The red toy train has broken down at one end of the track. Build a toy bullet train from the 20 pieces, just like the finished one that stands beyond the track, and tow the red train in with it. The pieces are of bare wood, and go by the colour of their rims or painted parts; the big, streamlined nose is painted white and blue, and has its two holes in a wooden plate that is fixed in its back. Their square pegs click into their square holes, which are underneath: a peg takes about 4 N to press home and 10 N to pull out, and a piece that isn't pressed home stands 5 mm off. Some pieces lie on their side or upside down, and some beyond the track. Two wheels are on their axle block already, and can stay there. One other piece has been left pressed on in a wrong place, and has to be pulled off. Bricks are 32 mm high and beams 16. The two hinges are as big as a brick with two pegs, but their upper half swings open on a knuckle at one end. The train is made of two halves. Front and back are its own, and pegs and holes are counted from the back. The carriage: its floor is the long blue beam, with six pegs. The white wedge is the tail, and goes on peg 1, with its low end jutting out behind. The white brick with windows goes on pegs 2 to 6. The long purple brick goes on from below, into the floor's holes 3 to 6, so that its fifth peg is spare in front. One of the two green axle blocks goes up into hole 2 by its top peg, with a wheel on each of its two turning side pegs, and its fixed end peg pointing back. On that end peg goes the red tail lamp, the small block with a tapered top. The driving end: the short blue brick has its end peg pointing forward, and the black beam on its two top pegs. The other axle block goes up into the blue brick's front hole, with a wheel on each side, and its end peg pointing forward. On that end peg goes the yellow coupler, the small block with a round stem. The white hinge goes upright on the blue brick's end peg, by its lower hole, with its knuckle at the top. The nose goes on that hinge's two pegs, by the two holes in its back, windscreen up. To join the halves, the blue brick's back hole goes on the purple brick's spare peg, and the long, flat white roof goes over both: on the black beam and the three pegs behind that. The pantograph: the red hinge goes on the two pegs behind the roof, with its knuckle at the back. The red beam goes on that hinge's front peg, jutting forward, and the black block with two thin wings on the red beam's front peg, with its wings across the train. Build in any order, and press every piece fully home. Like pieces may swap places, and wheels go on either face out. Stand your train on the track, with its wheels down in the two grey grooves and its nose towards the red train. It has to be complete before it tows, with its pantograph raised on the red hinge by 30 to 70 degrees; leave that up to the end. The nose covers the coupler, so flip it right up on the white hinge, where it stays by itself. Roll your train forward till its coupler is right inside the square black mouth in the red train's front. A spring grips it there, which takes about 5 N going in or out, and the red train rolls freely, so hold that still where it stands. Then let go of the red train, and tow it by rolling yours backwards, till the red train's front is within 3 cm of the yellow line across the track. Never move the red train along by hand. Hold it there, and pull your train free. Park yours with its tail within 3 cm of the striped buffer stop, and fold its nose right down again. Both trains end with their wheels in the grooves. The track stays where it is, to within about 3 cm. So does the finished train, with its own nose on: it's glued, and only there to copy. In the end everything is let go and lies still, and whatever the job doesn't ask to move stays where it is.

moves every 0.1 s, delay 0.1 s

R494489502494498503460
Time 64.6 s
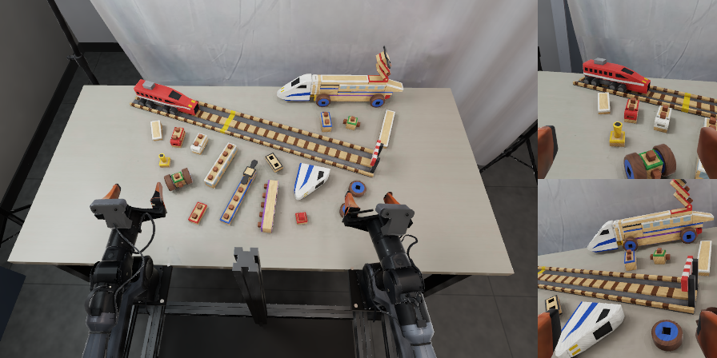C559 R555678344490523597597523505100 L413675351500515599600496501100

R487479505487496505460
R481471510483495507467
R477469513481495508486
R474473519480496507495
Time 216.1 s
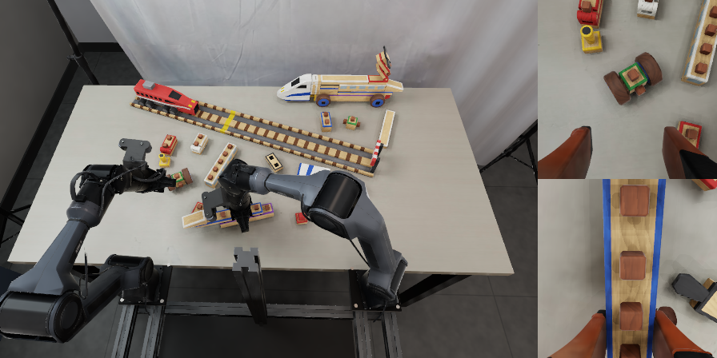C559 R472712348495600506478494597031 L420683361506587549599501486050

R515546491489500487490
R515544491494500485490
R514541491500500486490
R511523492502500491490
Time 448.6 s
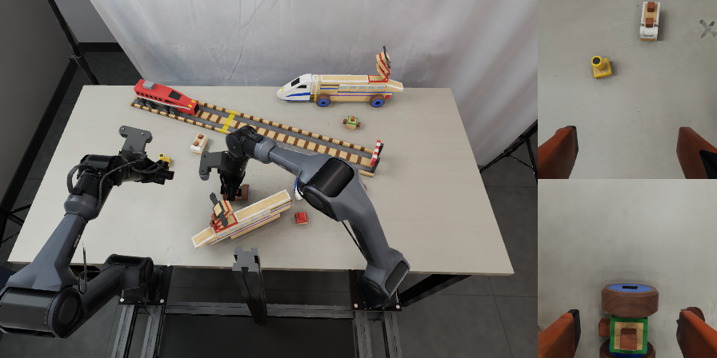C559 R463708367475597500502501600071 L419676365503584554597510479070

L502514492497496495500
L501512493497496496500
L501510494498496497500
L501508495498496497500
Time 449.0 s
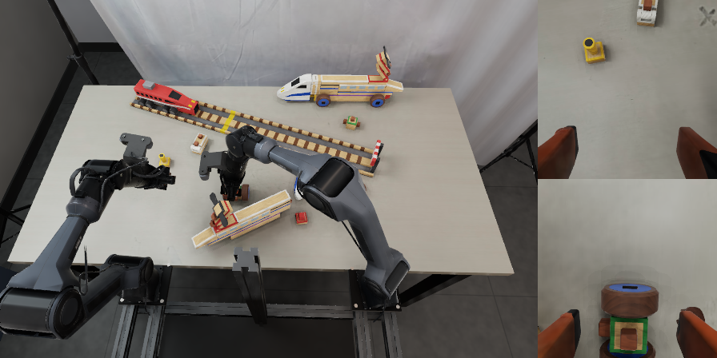C559 R463708367475597500502501600071 L420681363505586550598505482070

L501508495498497497500
L501508495498497497500
L501507495499498498500
L500505497
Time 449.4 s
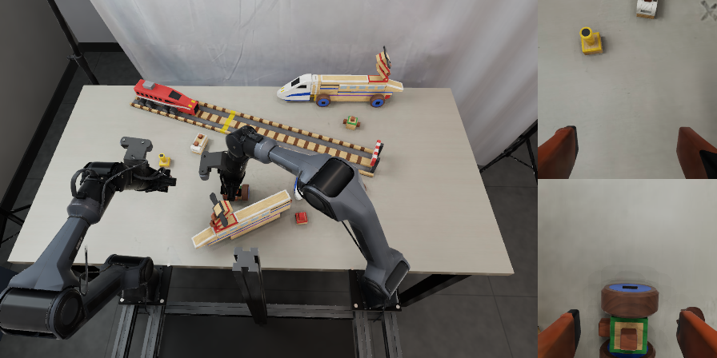C559 R463708367475597500502501600071 L420683361505588548599502484070

L500503499
hold
hold
hold
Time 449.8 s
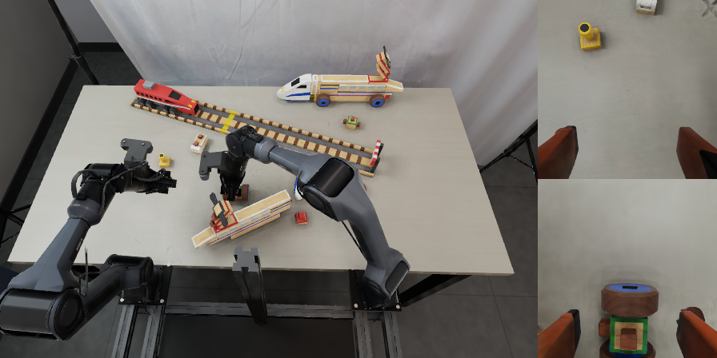C559 R463708367475597500502501600071 L420683361506588547599502485070

hold
hold
hold
hold
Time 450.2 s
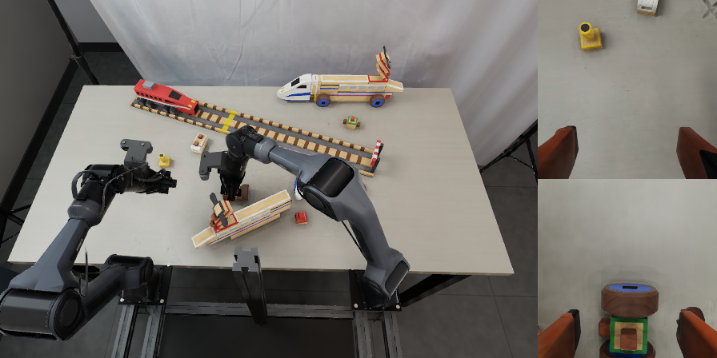C559 R463708367475597500502501600071 L420684361506588548599502486070

R498508500
R496514500500501500500
R495519501
R495519501
R496517501501502500500
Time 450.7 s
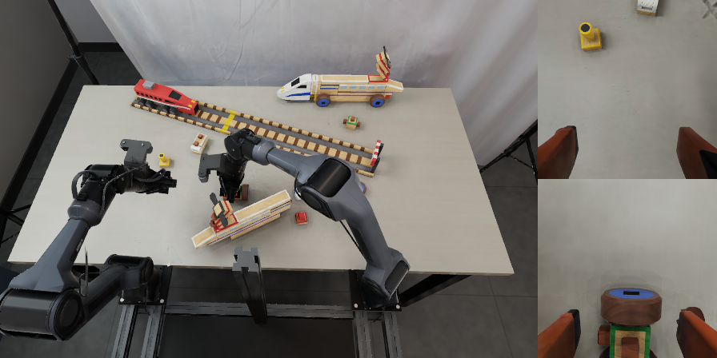C559 R462711367475597500502501600071 L420684361506588548599502486070

R498514500
R498513501
R499513501
R499514502
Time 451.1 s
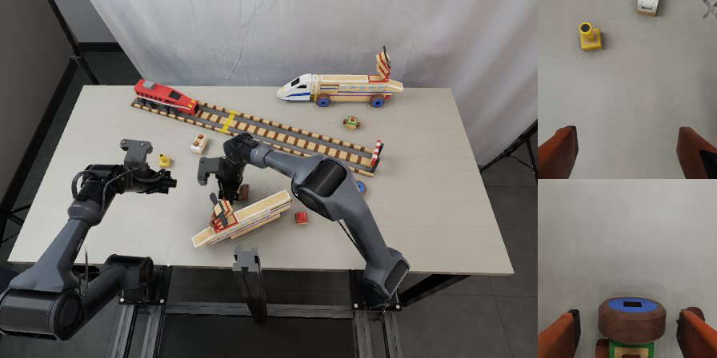C559 R461714367475597500502500600071 L420684361506588548599502486070

R499513501
R500510501
R500508501
R501506501500501500495
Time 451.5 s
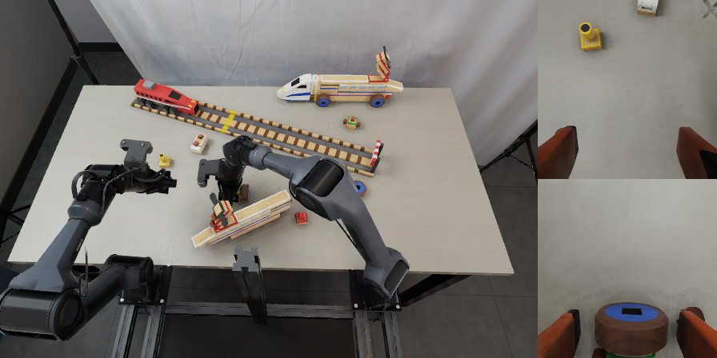C559 R461716367475597501502500600071 L420684361506588548599502486070

R501506501500501500495
R501505501500501500469
R501505501500502500471
R501505500500501500485
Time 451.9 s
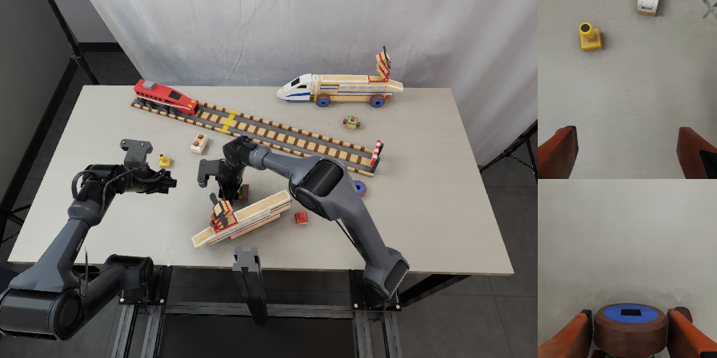C559 R461717367475597501502500600052 L420684361506588548599502486070

R501504500500501500488
R501504500500501500488
R501504500500501500488
R501503500
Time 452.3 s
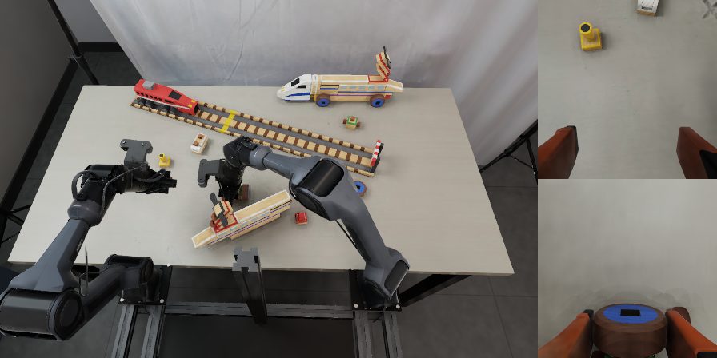C559 R461717368474597501503499600051 L420684361506588548599502486070

R501503500
R501503500
R501503500
R501503500
R501503500
R501503500
R501503500
R501503500
R501503500
R501503500
R501503500
R501503500
R502492500
R503481501
R515473512500505500490
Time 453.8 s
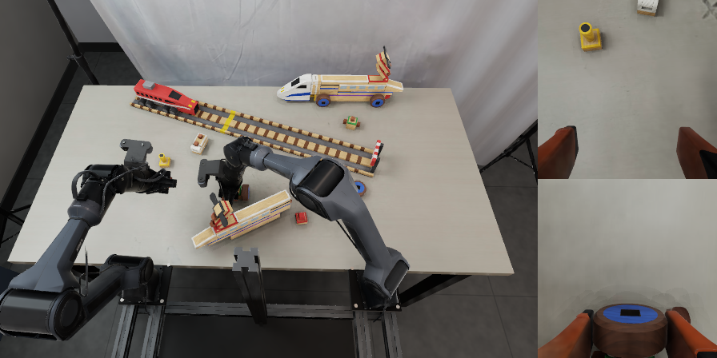C559 R461717368474596502504499600051 L420684361506588548599502486070

R527464523501510501490
R535461530503513502490
R537463532504514503490
R536467530504513503490
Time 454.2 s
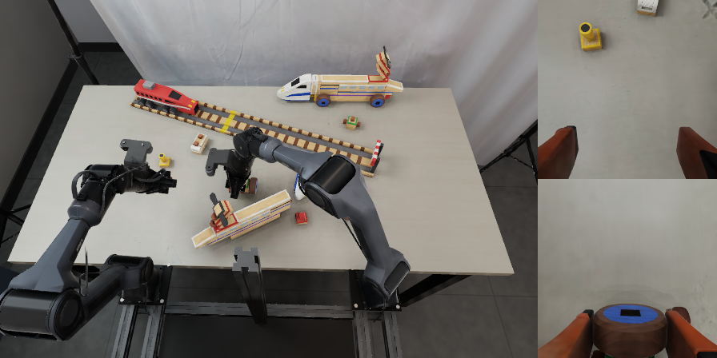C559 R468711373474596504515500599051 L420684361506588548599502486070

R535470528504513503490
R536470527505513503490
R537470526505513503490
R538471525506513503490
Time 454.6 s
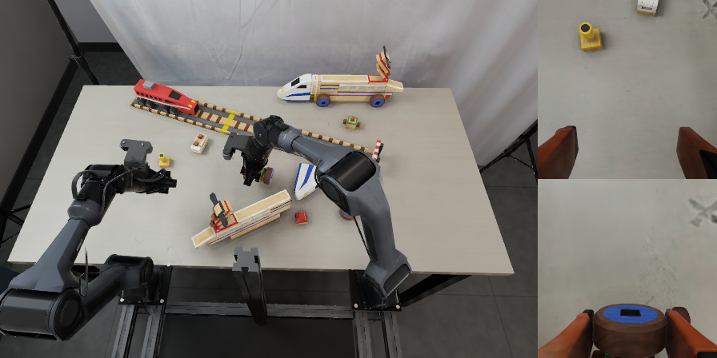C559 R481705380474596510530498596051 L420684361506588548599501486070

R540472523506513503490
R540473522506514503490
R542474520505514503490
R543475518505514503490
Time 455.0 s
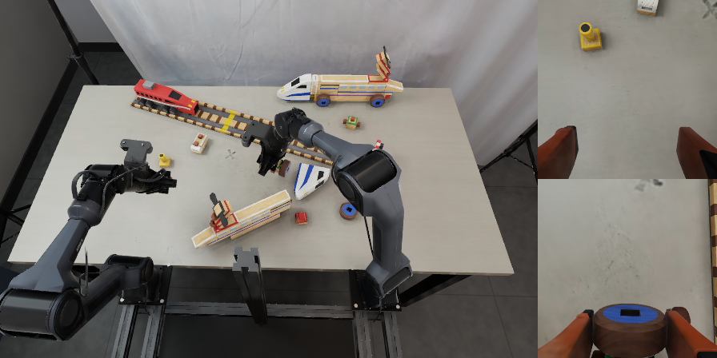C559 R494701386474595517544496590051 L420684361506588548599501486070

R543476516505514503490
R544478513505514502490
R544479511505514502490
R545480509505514502490
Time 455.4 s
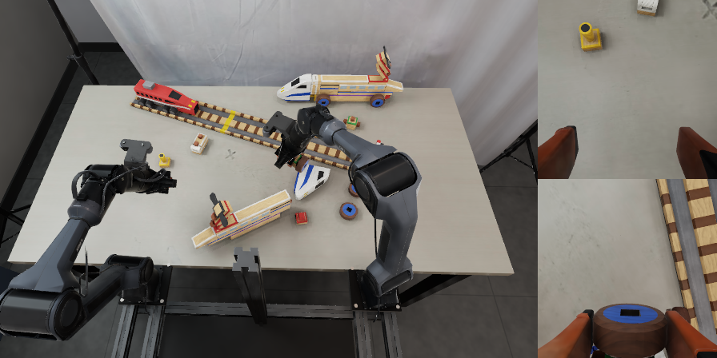C559 R508698389476594523558495581051 L420684361506588548599501486070

R531482507505510501490
R531483505504510501490
R535484503504511501490
R544485502504513501490
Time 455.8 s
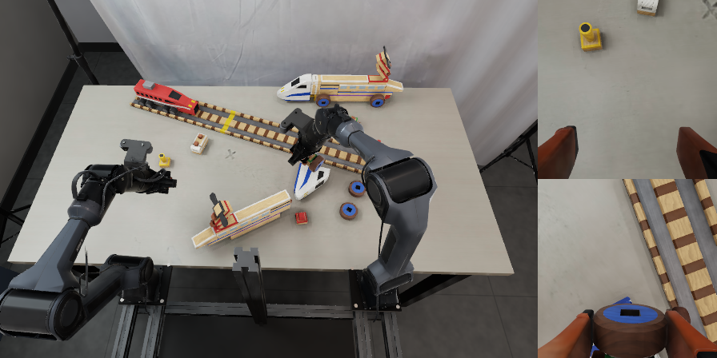C559 R519697390479594527568495573051 L420684361506588548599501486070

R546487499504515501490
R546489497503515501490
R545490495503515501490
R544492492503514500490
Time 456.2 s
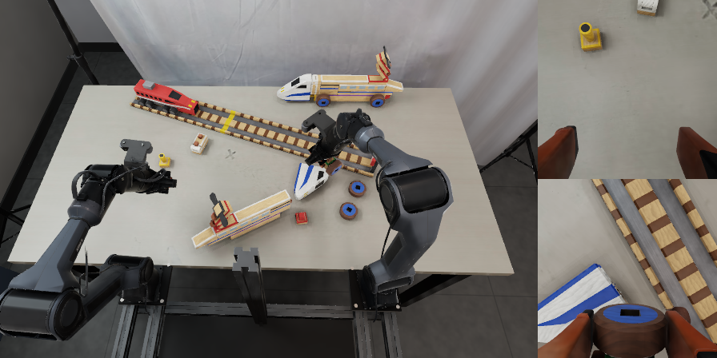C559 R533697387483594530580495560051 L420684361506588548599501486070

R543494489503514500490
R542495488502515500490
R529493493502510500490
R528494491502510500490
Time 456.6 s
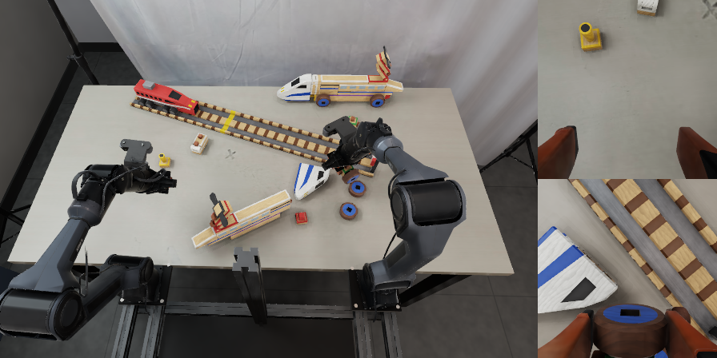C559 R546699382488594532589496546051 L420684361506588548599501486070

R530497487502511500490
R536500482501514500490
R535502479500514500490
R534504477500514500490
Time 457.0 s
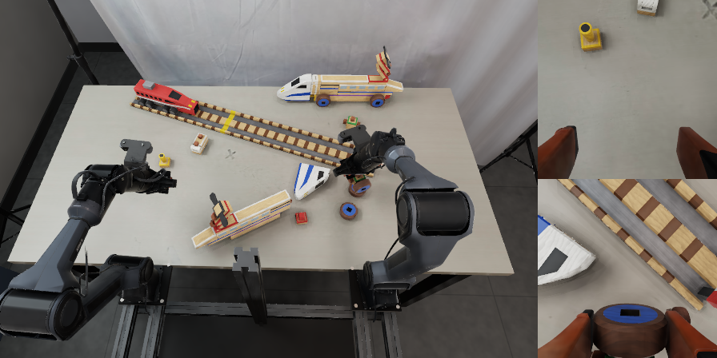C559 R556701375491595531594497534051 L420684361506588548599501486071

R532505476500514499490
R522500485501509499490
R520501484500509499490
R521504480500511500490
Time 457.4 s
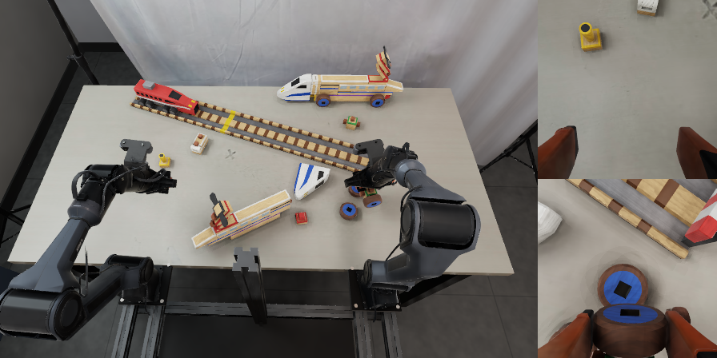C559 R564705367495596529598499520051 L420684361506588548599501486071

R524508475499513500490
R521509476499512500490
R517507481499510500490
R514504485500508499490
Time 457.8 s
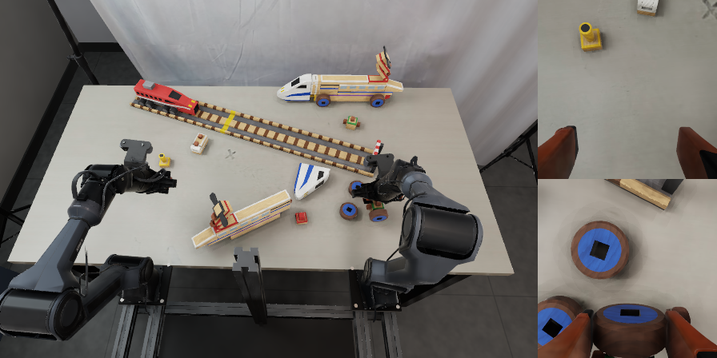C559 R569711357498597525600500507051 L420684361506588548599501486071

R510500492501505499490
R508501496502503499490
R507502499
R506502499502502499490
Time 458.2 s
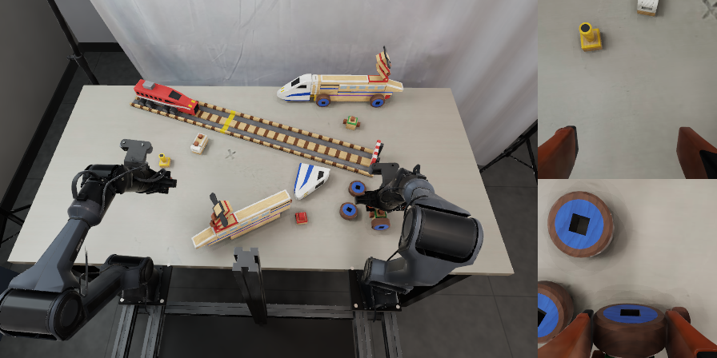C559 R572714353499597524600501500051 L420684361506588548599501486071

R504502499
R503500501
R503501502
R503502503
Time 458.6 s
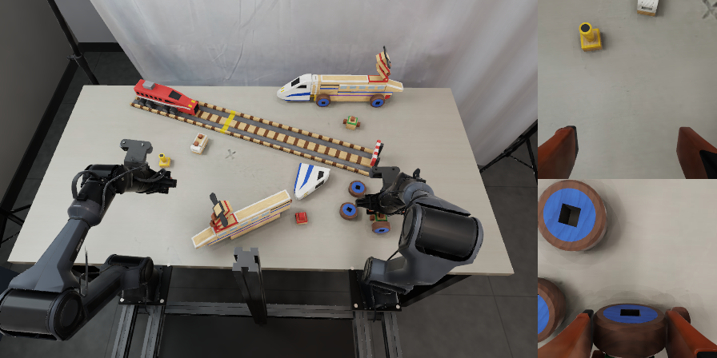C559 R572716351500597524600500499051 L420684361506588548599501486071

R503504504
R502502504
R502501504
R502501504
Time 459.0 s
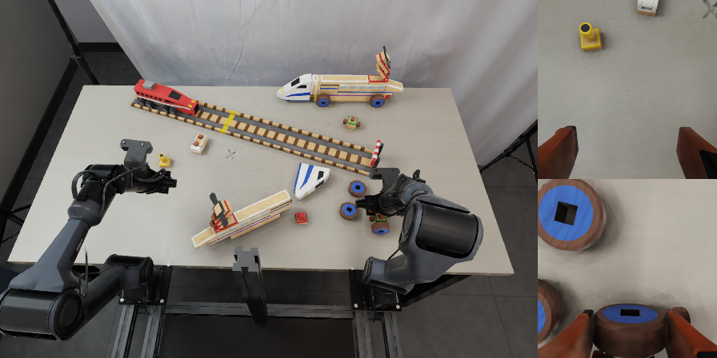C559 R572717351500597524600500499051 L420684361506588548599501486071

R502500504
R502500504
R502500504
R502500504
R502500504
R502500504
R502501504
R502500504
R502500504
R502500504
R502500504
R502501504501500499521
R502501504501500499521
R502499504501500500513
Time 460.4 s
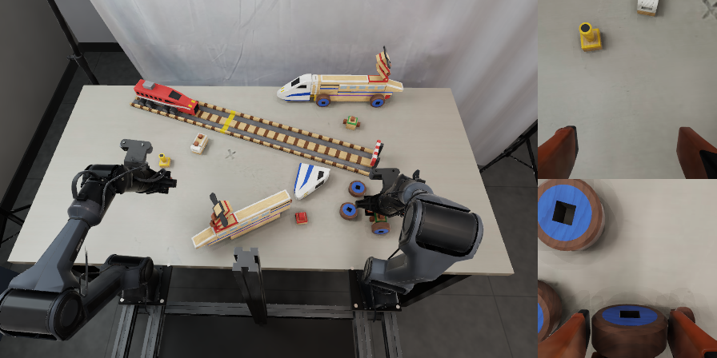C559 R573718351500597524600500498063 L420684361506588548599501486071

R501497502
R500486499
R500476496
R502463507
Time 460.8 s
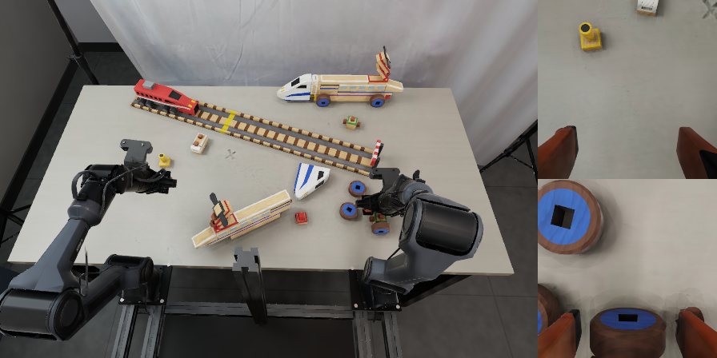C559 R573716352500597525600500499070 L420684361506588548599501486071

R505456517501501500500
R507456535502503500508
R507458546503503499508
R505467547503503500500
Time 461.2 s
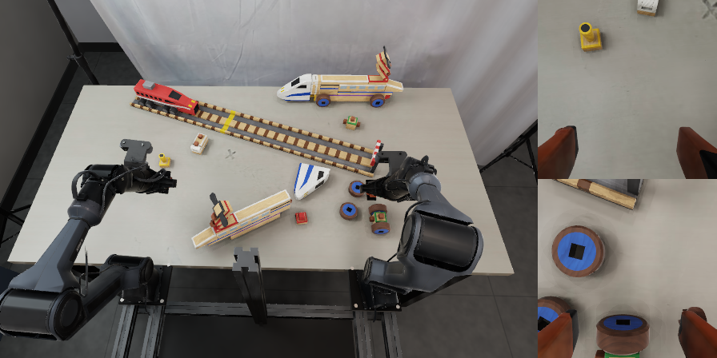C559 R575704360500596528600500497076 L420684361506588548599501486071

R502476542501503500500
R501481539500503500500
R500484539500503500500
R499485539
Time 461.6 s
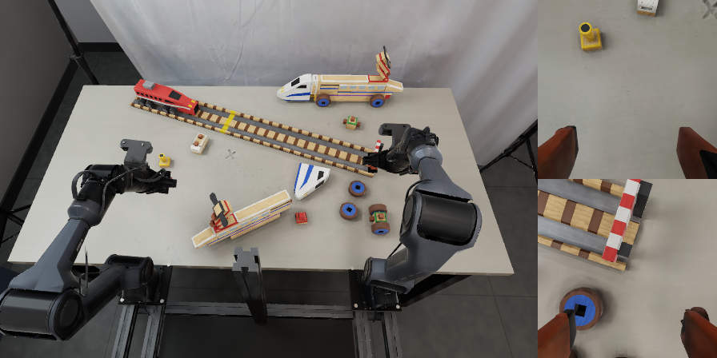C559 R576696375502595530600500493078 L420684361506588548599501486071

R498486540500503500500
R497488540500503500500
R496491541500504500500
R495492540499504501500
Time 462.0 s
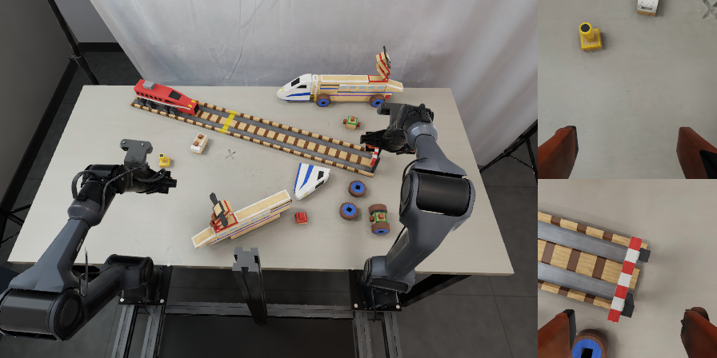C559 R576693390502595531599501490078 L420684361506588548599501486071

R493495540499504501500
R492498540498504500500
R491500540498504500500
R490503538498505500500
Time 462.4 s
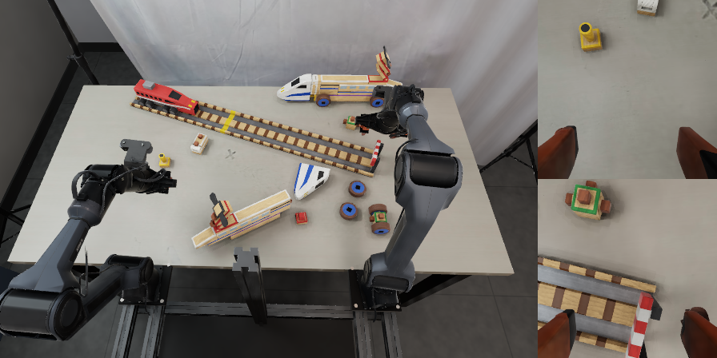C559 R574693404502595531599502485078 L420684361506588548599501486071

R488506537498505500500
R487508536498505500500
R486512534497506500500
R485514530497506499500
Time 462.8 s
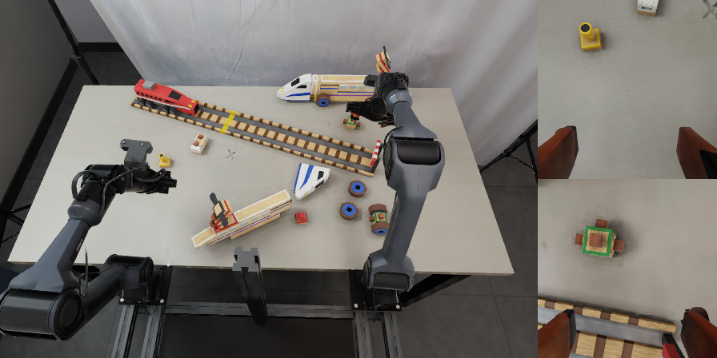C559 R571697418503596529598503480078 L420684361506588548599501486071

R486514525497506499500
R489510519498504499500
R493508514499503499500
R496507510
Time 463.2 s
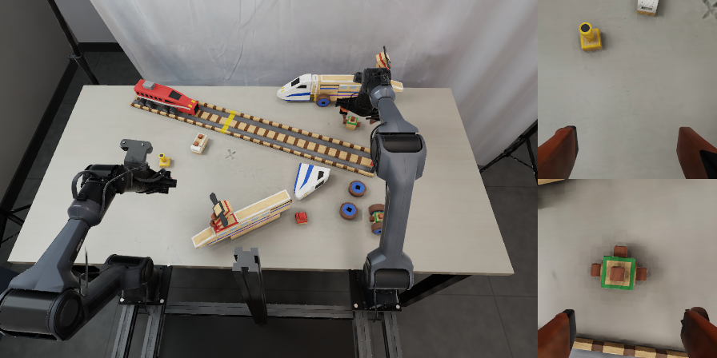C559 R566704427505597526597502475078 L420684361506588548599501486071

R498506508499503499500
R498505506
R497503505
R497501504
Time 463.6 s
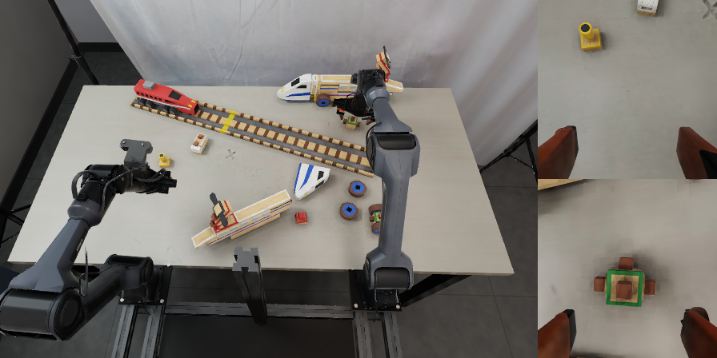C559 R565708430505597525596502473078 L420684361506588548599501486071

R498500504
R498500504500501499500
R499500504
R499498502
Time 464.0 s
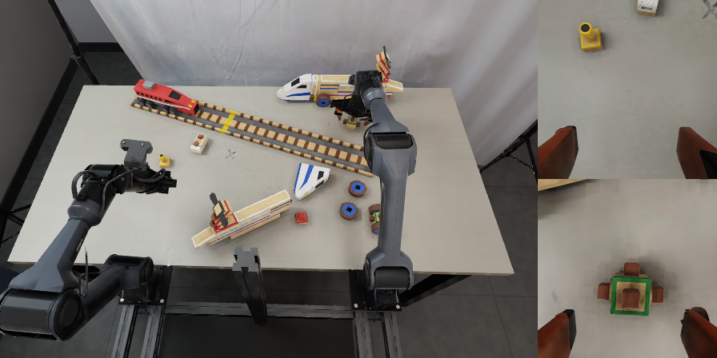C559 R564711431505597524596502473078 L420684361506588548599501486071

R500496501
R500494500
R500493500
R500493500
R500493500
R500494500
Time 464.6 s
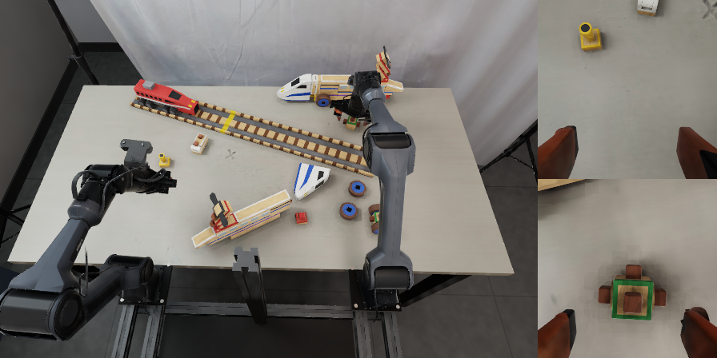C559 R564711431506597524596501472078 L420684361506588548599501486071

R500495500
R500496500
R500497500
R500497500
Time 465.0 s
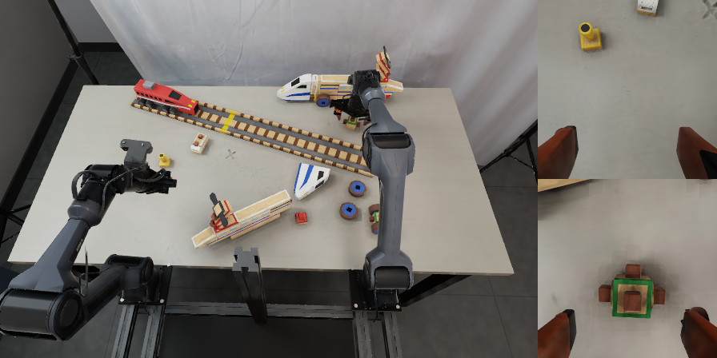C559 R564711431506597524596501472078 L420684361506588548599501486071

R500497500
hold
hold
hold
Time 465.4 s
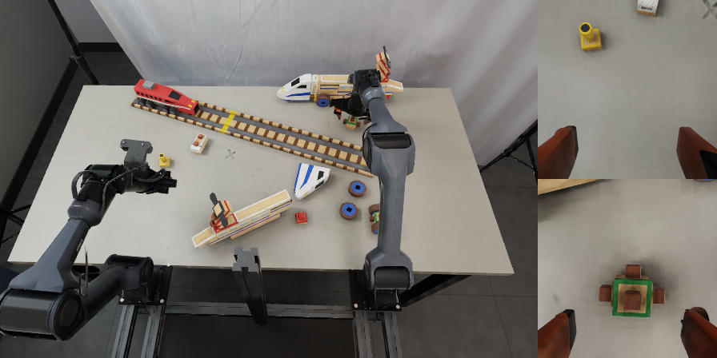C559 R564710431506597524596501472078 L420684361506588548599501486071

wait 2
R501509502500501500500
R502516504
R502520505
R502522506500501500500
R502520506
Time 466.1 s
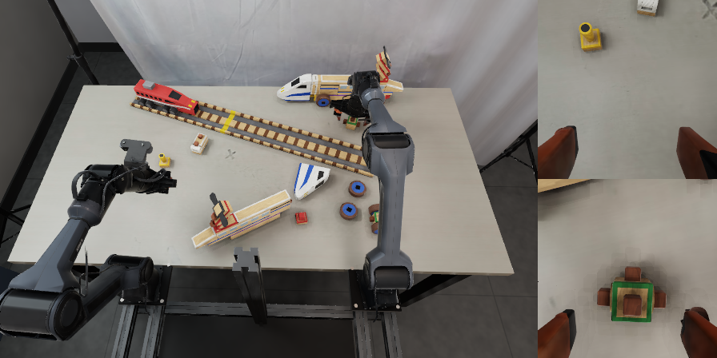C559 R564713432506597524596501471078 L420684361506588548599501486071

R502516505
R502513506
R502512506
R502512506
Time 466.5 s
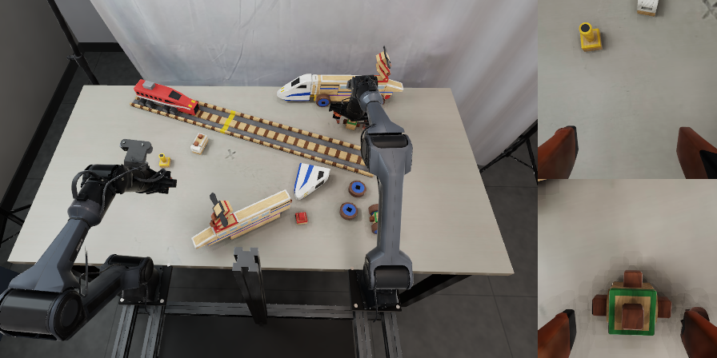C559 R564717432507597523596500471078 L420684361506588548599501486071

R503512506
R503510505
R502508505
R502505505
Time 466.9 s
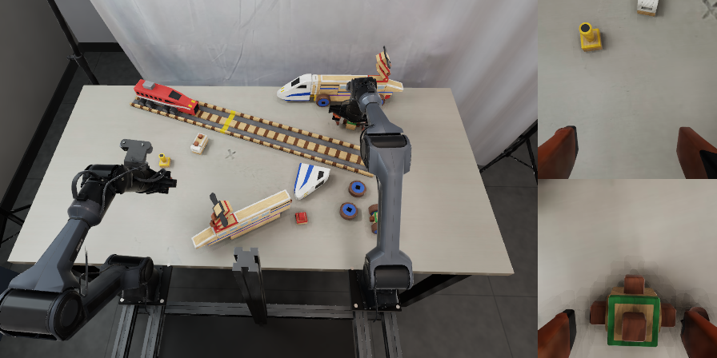C559 R564719433507597523596500471078 L420684361506588548599501486071

R502504504
R502504504
R502505504
R502504503
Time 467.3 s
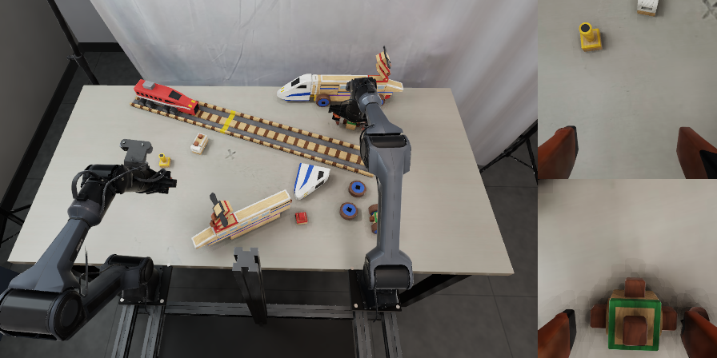C559 R564720433507597524596501471078 L420684361506588548599501486071

R502502502
R502501501
R502500500
R502500500
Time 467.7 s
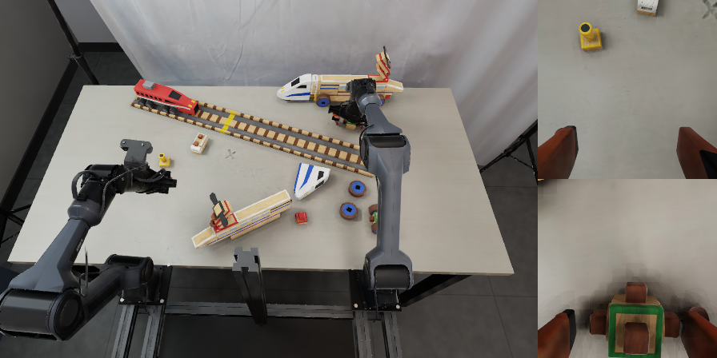C559 R564720434507597524596501471078 L420684361506588548599501486071

hold
hold
hold
hold
R500500499499501500466
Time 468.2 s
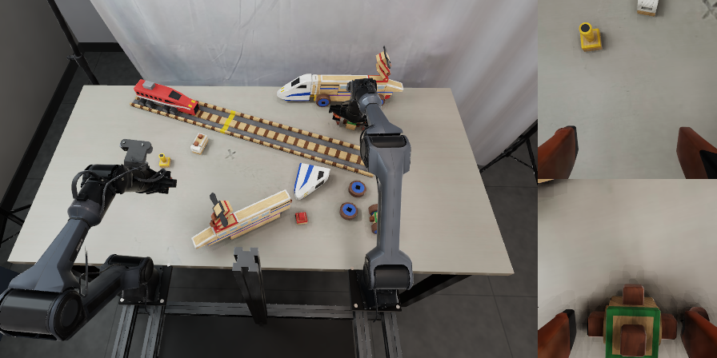C559 R565720434507597524596501471078 L420684361506588548599501486071

R500500499499501500466
R500500499499500500480
R500500499499500500488
R500500499499500500488
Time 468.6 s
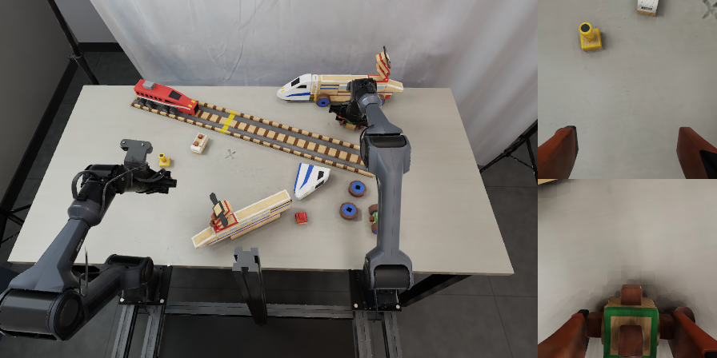C559 R565720434507597524595501470057 L420684361506588548599501486071

R500500499500500500488
hold
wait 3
R498490499
R497479499
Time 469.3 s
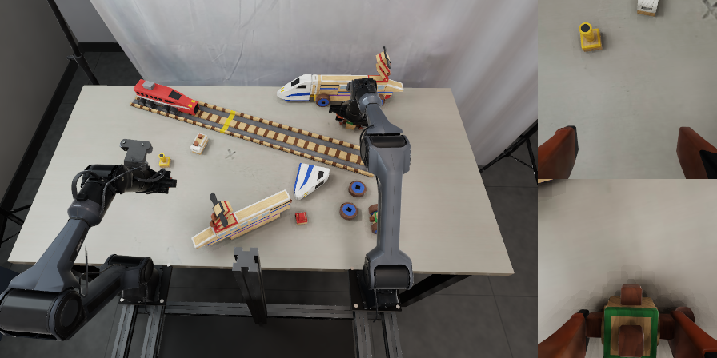C559 R565720434507597524595501470057 L420684361506588548599501486071

R481470497502500500490
R464463497504500501490
R454466496505500501490
R449475492504499501490
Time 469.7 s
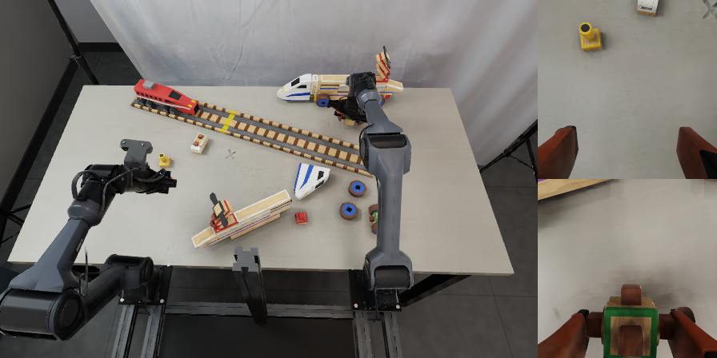C559 R560712434507596526595501469057 L420684361506588548599501486071

R452483489503500501490
R468490492
R471489492503500501490
R467488491504500502490
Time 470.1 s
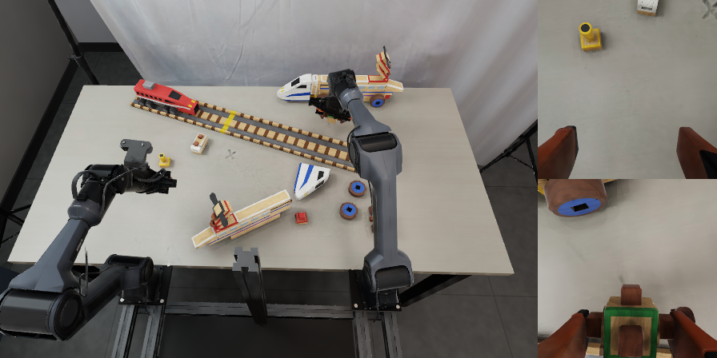C559 R546707431506596528595502470057 L420684361506588548599501486071

R460486489504500502490
R468488493504499502490
R467490490503499502490
R466492486503499502490
